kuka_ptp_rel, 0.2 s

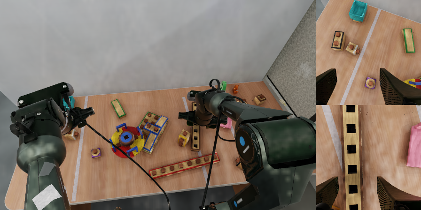R joints 1 96 -49 -11 37 25, 313 -164 44, 21 -8 -97, -26 -97 3, 51. L joints 21 67 -51 0 48 0, 264 267 199, 48 20 -85, 39 -92 0, 58. Camera -31 33 657, 59 -6 -80, -10 -100 0

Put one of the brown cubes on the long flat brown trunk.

R: PTP_REL {A1 -2.32, A2 -0.12, A3 -8.20, A4 -3.71, A5 8.12, A6 5.41}
R: GRIP(53.5)
L: GRIP(60.0)
